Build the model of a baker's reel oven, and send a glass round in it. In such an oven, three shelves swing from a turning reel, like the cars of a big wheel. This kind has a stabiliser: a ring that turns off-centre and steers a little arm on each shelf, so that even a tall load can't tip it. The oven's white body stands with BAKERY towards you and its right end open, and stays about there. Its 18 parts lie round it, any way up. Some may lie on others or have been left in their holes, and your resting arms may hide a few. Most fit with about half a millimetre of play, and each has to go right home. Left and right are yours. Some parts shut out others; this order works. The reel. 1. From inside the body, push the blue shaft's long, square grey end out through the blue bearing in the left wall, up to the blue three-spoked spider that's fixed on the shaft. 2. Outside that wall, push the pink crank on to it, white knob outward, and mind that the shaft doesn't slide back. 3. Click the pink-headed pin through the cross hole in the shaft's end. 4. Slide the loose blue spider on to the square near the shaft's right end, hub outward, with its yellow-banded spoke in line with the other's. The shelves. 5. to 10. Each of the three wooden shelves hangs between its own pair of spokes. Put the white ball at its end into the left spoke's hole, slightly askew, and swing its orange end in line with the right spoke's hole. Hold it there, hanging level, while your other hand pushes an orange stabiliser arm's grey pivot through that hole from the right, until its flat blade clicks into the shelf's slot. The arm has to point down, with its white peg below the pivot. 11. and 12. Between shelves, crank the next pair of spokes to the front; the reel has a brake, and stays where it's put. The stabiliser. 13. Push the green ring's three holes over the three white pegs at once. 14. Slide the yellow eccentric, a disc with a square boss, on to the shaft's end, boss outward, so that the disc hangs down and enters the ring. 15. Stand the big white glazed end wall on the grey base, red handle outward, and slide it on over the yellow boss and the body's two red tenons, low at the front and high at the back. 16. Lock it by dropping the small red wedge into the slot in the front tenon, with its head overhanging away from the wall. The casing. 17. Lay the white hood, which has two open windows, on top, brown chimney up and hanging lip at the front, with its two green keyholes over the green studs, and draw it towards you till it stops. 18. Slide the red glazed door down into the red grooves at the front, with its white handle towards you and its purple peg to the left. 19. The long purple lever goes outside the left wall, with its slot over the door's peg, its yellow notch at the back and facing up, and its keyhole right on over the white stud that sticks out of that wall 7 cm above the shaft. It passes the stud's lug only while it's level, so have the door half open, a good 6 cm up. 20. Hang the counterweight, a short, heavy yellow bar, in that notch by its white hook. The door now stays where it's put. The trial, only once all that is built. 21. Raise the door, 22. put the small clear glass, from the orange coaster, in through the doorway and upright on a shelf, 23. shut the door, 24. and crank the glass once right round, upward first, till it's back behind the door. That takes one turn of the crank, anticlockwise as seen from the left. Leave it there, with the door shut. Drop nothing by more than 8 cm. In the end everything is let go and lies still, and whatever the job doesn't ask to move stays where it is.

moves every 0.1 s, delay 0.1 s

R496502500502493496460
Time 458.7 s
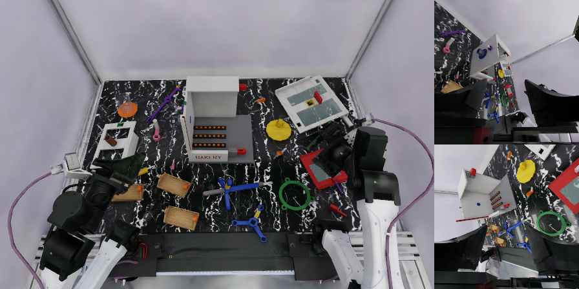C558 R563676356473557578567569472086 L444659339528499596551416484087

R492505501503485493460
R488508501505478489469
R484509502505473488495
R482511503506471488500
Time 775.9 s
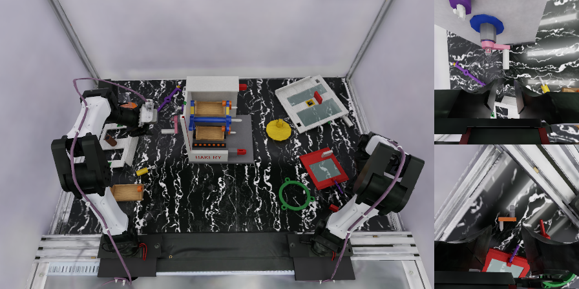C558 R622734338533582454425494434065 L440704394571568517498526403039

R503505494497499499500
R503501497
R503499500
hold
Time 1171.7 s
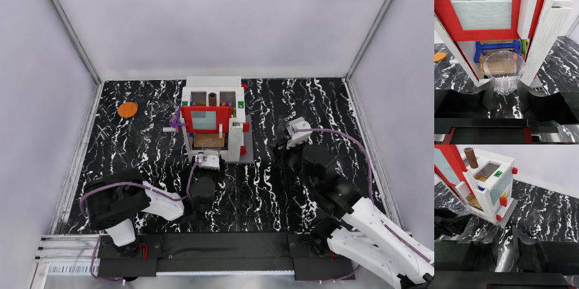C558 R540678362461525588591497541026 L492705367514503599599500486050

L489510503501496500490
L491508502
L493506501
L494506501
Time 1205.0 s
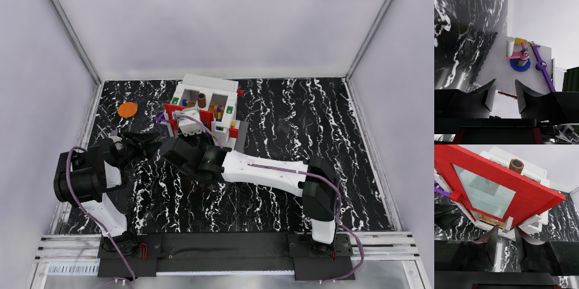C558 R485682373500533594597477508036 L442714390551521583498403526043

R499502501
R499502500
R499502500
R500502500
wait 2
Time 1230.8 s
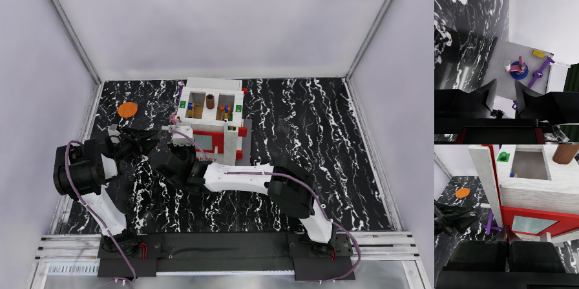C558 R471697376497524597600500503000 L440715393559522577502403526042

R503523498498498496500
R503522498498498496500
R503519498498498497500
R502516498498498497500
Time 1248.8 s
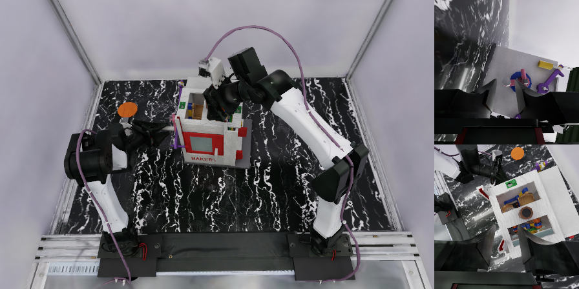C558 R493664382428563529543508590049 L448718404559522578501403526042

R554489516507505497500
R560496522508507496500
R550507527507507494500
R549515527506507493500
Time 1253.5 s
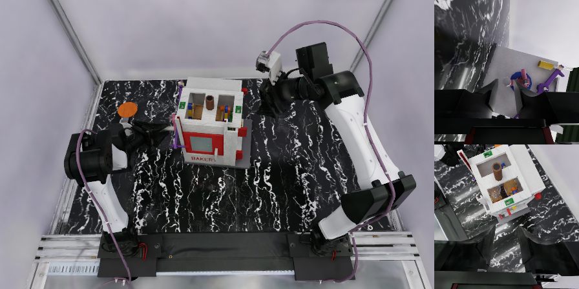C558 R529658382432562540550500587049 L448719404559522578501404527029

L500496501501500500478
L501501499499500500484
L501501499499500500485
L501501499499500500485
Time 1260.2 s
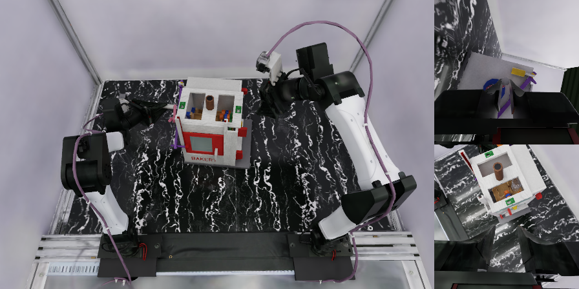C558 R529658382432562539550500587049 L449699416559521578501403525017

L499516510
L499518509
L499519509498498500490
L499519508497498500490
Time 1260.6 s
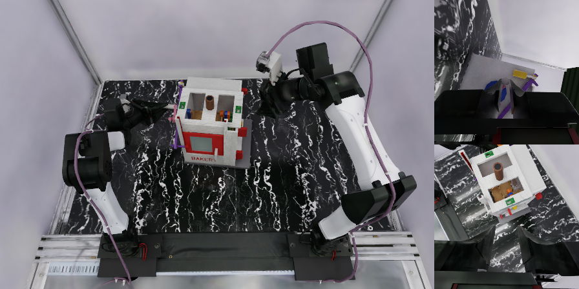C558 R529658382432562539550500587049 L449701417559520578501403524017

L499518507497498500490
L499516506497498500490
L499516506497498500490
L499516506497498500490
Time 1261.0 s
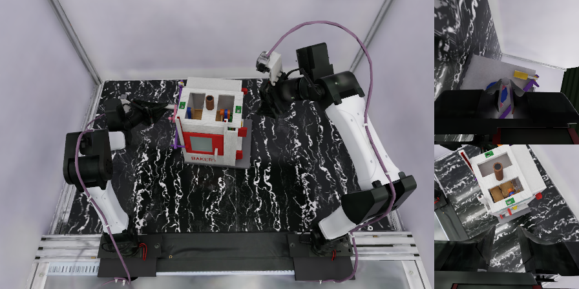C558 R529658382432562539550500587049 L449702417560520578501403524017

L499515506497498501490
L498515506497498501490
L499515505497498501490
L499515506497498501490
L499515505497498501490
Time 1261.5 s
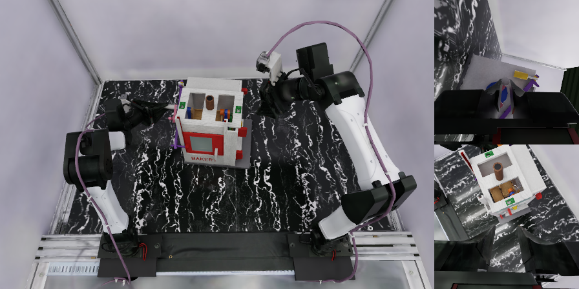C558 R529658382432562539550500587049 L449702418560520578501403524017

L498514505497498501490
L498513504497498501490
L498512504498498501490
L498512504498498501490
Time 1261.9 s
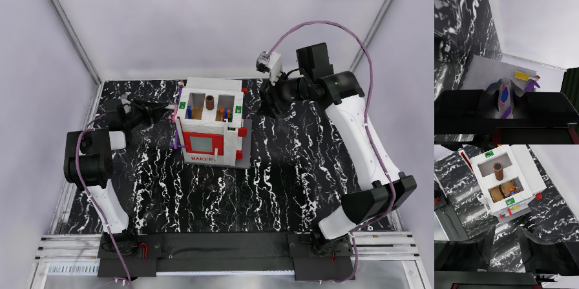C558 R529658382432562539550500587049 L449703418560520577501403525017

L498511503498498501490
L498510503498498501490
L498510503498498501490
L498510503498498501490
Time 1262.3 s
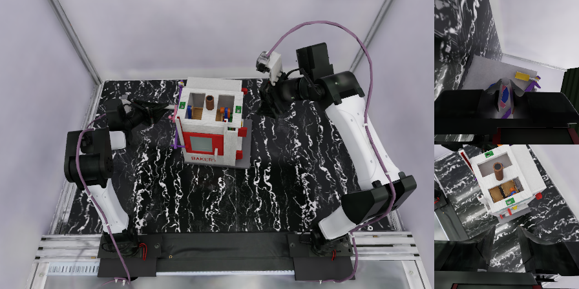C558 R529658382432562539550500587049 L449703418560520577501403525017

L498509503498498501490
L498508502
L498508502
L498508502
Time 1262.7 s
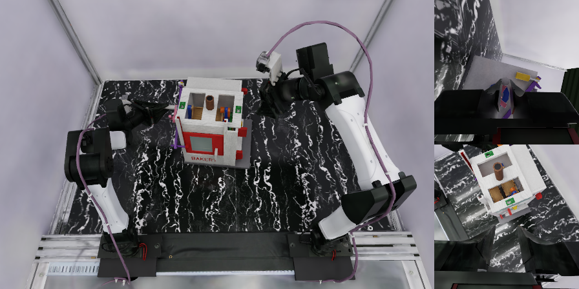C558 R529658382432562539550500587049 L449703418560520577501403525017

L498508502498498501490
L498508502
L498508502
L498508502
L498507502
L498507502
L498507502
L498507502
L498507502
L498507502
L498509504501498501490
L498511506503498501490
L498516505503498501490
L498519503503498501490
L498521499502498501490
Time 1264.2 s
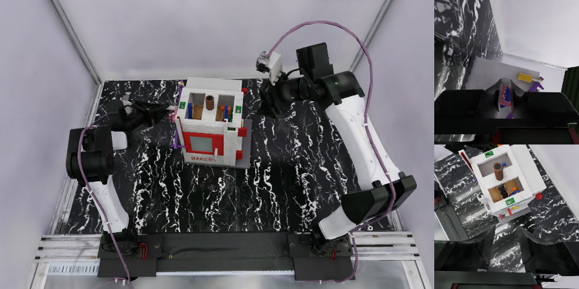C558 R529658382432562539550500587049 L449706419561518577501403523017

L497524496500497501490
L496527492498496501490
L496531488497496501490
L496535483494497502490
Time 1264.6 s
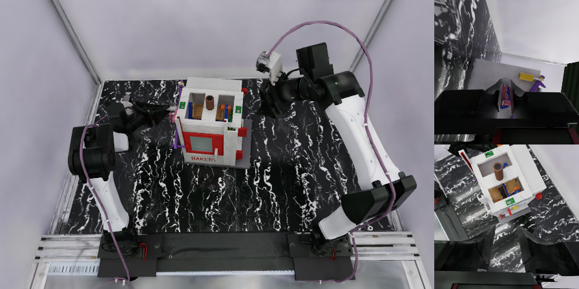C558 R529658382432562539550500587049 L449706419562513578500401517017

L495539478492497502490
L495542474490498502490
L495545468488499501490
L495545463486501501490
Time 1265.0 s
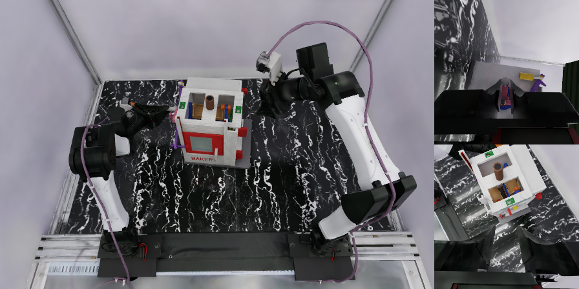C558 R529658382432562539550500587049 L449707419557510582500401512016

L496546458484503501490
L498545460484505501490
L499541457484507500490
L500536455485509500490
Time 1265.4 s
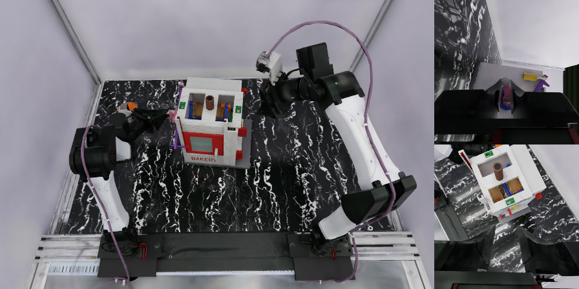C558 R529658382432562539550500587049 L447711417552512585500401514016

L500530455486509500490
L501523458488510499490
L501516461491510499490
L501511463492510499490
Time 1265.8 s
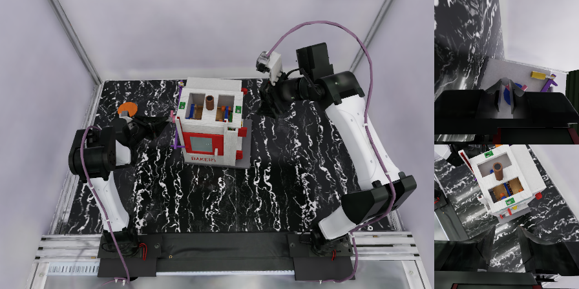C558 R529658382432562539550500587049 L447716413551517584500402520016

L501508462492510498490
L501506462493510498490
L502505465493510498490
L502503468494510497490
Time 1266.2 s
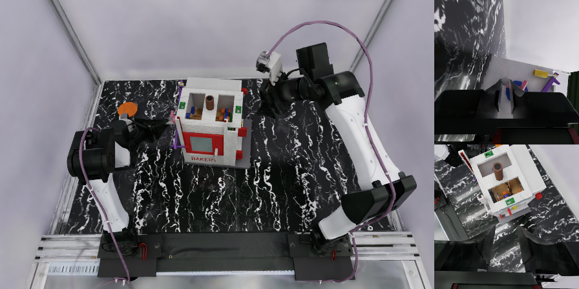C558 R529658382432562539550500587049 L447717410551520584501403523016

L502502470495510497490
L502502471496510497490
L502502471496510497490
L502502471496509497490
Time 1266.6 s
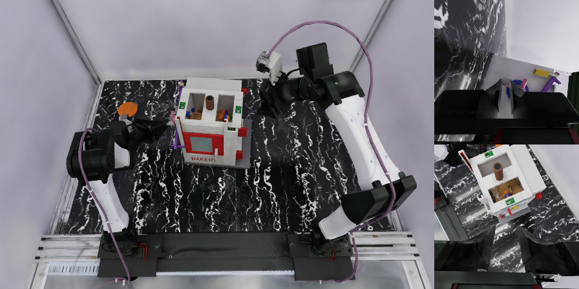C558 R529658382432562539550500587049 L447717409551521583502403524016

L503502474496509497490
L503500482497508497490
L504500490498506498490
L504501495499504499490
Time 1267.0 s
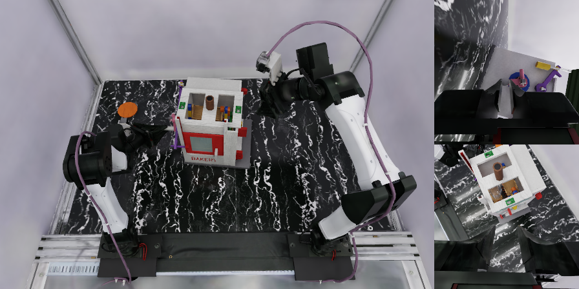C558 R529658382432562539550500587049 L447717403556522580501404526016

L503502497
L503502498
L503502498
L503502498
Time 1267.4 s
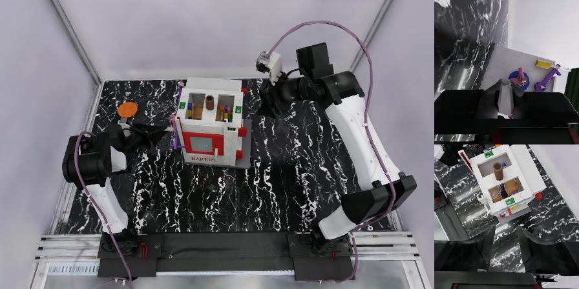C558 R529658382432562539550500587049 L447717402558522579500404526016

L503502499
L502502499
L501502499
L501502499
L501502499
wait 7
L501501497
L502500494500502500490
L502498493
L501496493
L501496493
L502497494
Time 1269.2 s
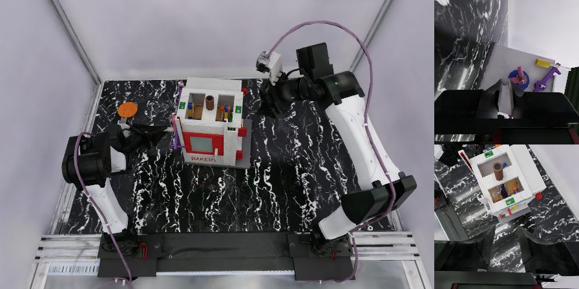C558 R529658382432562539550500587049 L447717402558522579501403526016

L502498496
L502498496
L502498496
L502499496
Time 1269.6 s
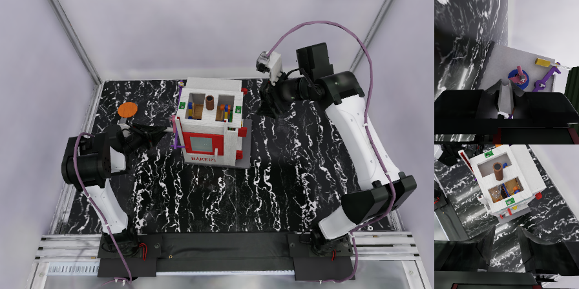C558 R529658382432562539550500587049 L447716401558522578501403526016

L502499497
L502499497
L502499498
L502500498
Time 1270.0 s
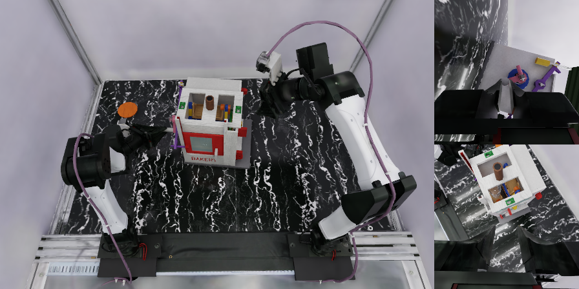C558 R529658382432562539550500587049 L447716401558522578501404526016

L502500499
L502500499
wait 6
L501500499500500500524
L501500499500500500524
L501500500500500500522
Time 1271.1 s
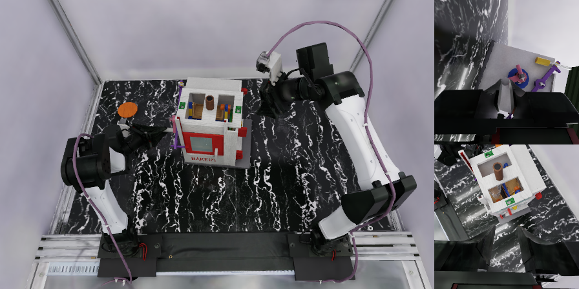C558 R529658382432562539550500587049 L448716399562522576501404527027

L490499513502492503500
L483500521502487504500
L482500522502486504500
L482500522502486504500
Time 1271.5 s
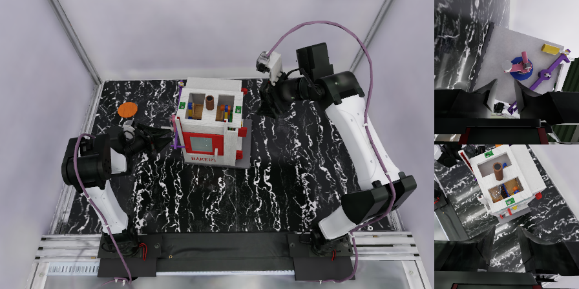C558 R529658382432562539550500587049 L452716395569520569500404528039

L483500521502486504500
L485500519502488504500
L487500516502489503500
L489499513502492503500
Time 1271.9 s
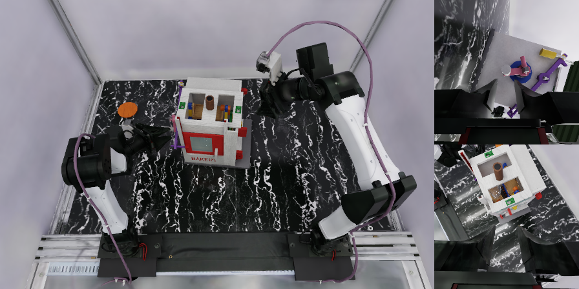C558 R529658382432562539550500587049 L450716397565521573501404527039

L492500509501494502500
L494500505501496501500
L497501502
hold
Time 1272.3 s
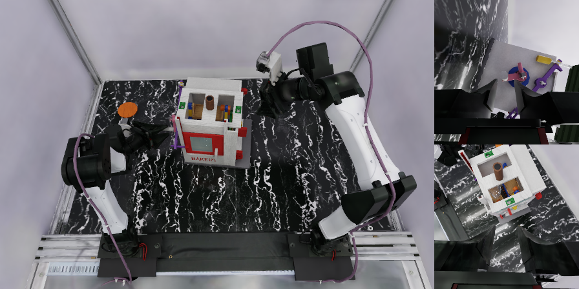C558 R529658382432562539550500587049 L448716400560522577501403526039

L501501498
L502502498
L502502497
L502502497
L502502498
L502503498
L502502498
L501502498
L499503491498502499500
L498504484497504499500
L492502477497504499500
